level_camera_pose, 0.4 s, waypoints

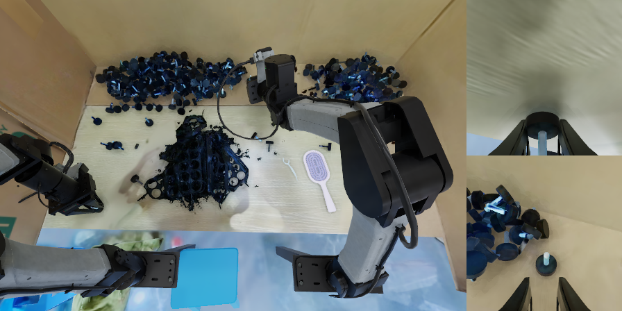R 63 542 443, -28 53 80, 94 -1 33, 20. L -383 591 66, 17 95 -27, 85 0 53, 23. Camera 607, -1 94 34, 100 1 0
R516635361472553580594499533020 L404648267517595473585500553023

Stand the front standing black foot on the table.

R513640367472553580594499533020 L404640267518595473585499553038
